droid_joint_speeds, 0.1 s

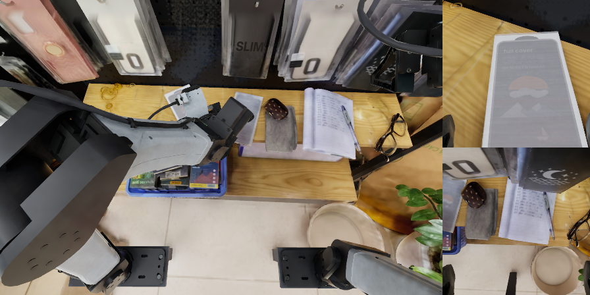R joints -13 77 99 -85 -7 -12, 273 -272 753, 46 2 -89, 2 -100 -1, 98. L joints -41 108 52 -9 -53 -56, 363 92 490, 72 43 -54, 48 -87 -5, 98. Camera 53 3 1000, 40 1 -92, 1 -100 0

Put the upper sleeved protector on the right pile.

[0.00, 0.00, 0.00, 0.00, 0.00, 0.00, 0.00, 0.00, 0.01, 0.01, -0.02, 0.01, 0.00, 0.00]
